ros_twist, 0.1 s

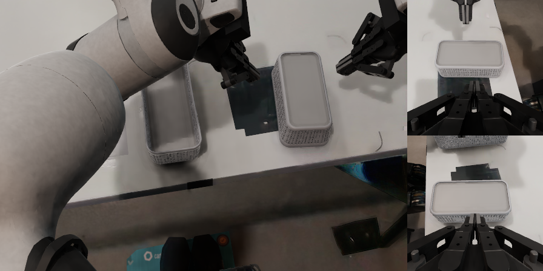R 690 -275 113, 2 57 -82, 100 -4 0, 1. L 672 -101 134, -1 -59 -81, -100 1 1, 1. Camera 170 6 863, 47 -3 -88, -6 -100 0

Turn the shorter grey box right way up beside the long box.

right_twist: {linear: {x: 0.001, y: -0.029, z: -0.003}, angular: {x: 0.00, y: 0.00, z: 0.00}}
right_gripper: {position: 0.000}
left_twist: {linear: {x: 0.002, y: -0.029, z: -0.005}, angular: {x: 0.00, y: 0.00, z: 0.00}}
left_gripper: {position: 0.000}
